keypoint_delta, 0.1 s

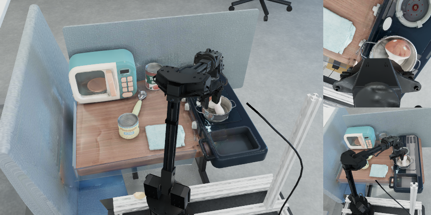R 149 643 729, 2 100 -2, 81 -1 59, 32. Camera 763, 0 67 74, 100 0 0

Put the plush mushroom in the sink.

R520500501490500506506500498
